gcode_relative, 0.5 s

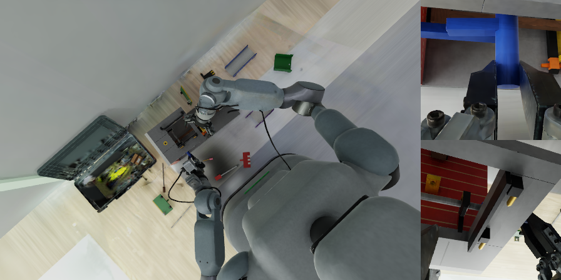R 402 54 273, -15 48 -87, -94 -33 -2, 100. L 348 147 194, 63 -18 -76, -8 -98 17, 14. Camera 294 68 1283, 4 -4 -100, -68 -74 0

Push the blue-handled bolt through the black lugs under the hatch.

T1 G91 G1 X0.0 Y0.0 Z0.0 A0.0 B0.0 C0.0 S101.0
T2 G91 G1 X10.3 Y-0.5 Z-0.3 A0.0 B0.0 C0.0 S0.0
